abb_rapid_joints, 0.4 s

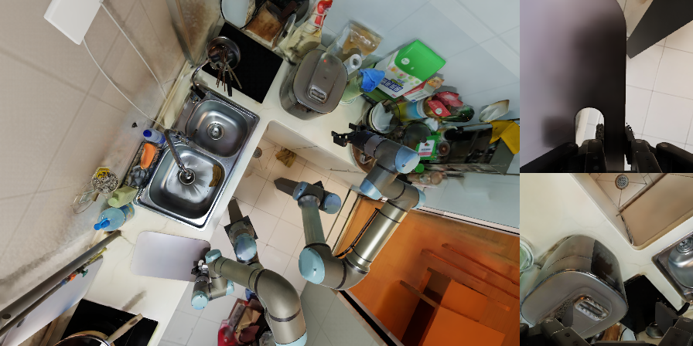R joints 44 -126 110 -95 -70 -40, 378 -323 422, 48 1 -87, 1 100 2, 87. L joints 169 -100 154 -145 -90 298, -84 533 2, 0 -1 -100, -61 -79 0, 22. Camera 462 199 1233, -14 -15 -98, -39 -90 19
T_ROB_R: MoveAbsJ [44.3,-126.3,110.2,-95.3,-69.6,-40.0], vmax, fine, tool0;
T_ROB_R: g_MoveTo 87.0;
T_ROB_L: MoveAbsJ [169.5,-99.9,154.2,-145.0,-90.3,297.7], vmax, fine, tool0;
T_ROB_L: g_MoveTo 22.5;

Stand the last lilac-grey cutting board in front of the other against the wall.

T_ROB_R: g_MoveTo 87.6;
T_ROB_L: MoveAbsJ [167.9,-103.2,150.1,-134.7,-88.9,293.7], vmax, fine, tool0;
T_ROB_L: g_MoveTo 0.0;
